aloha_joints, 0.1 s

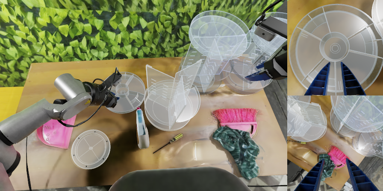R joints 5 -133 -25 -91 47 -78 66, 396 -337 343, 29 12 -95, 61 -79 9, 50. L joints -63 58 -61 -91 -107 -52 -91, 501 121 28, 36 -36 -86, -72 -69 -1, 24. Camera 128 5 754, 46 -3 -89, -6 -100 0
[-1.104, 1.004, -1.064, -1.593, -1.869, -0.914, -1.594, 0.24, 0.085, -2.318, -0.442, -1.588, 0.815, -1.354, 1.157, 0.48]

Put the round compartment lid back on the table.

[-1.128, 1.032, -1.041, -1.622, -1.835, -0.954, -1.595, 0.24, 0.085, -2.318, -0.442, -1.588, 0.815, -1.354, 1.157, 0.49]
